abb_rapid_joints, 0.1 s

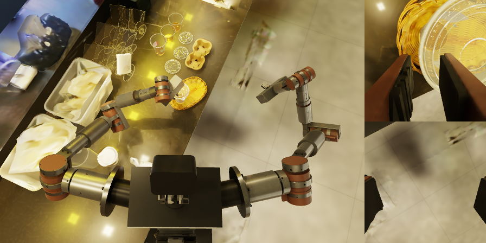R joints -62 43 98 -119 56 126 -8, 466 -449 157, 28 3 -96, 61 -78 16, 72. L joints -140 -100 147 -91 -33 110 -131, 451 23 149, 18 -15 -97, 72 -65 23, 19. Camera -39 -21 1270, 30 0 -95, 1 -100 0
T_ROB_R: MoveAbsJ [-62.2,43.4,98.1,-118.8,55.9,125.6,-7.8], vmax, fine, tool0;
T_ROB_R: g_MoveTo 72.0;
T_ROB_L: MoveAbsJ [-140.2,-100.2,147.2,-90.7,-32.8,109.5,-130.7], vmax, fine, tool0;
T_ROB_L: g_MoveTo 18.7;

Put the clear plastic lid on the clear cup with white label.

T_ROB_L: MoveAbsJ [-140.7,-100.4,146.8,-90.7,-33.1,110.2,-130.8], vmax, fine, tool0;
T_ROB_L: g_MoveTo 23.7;
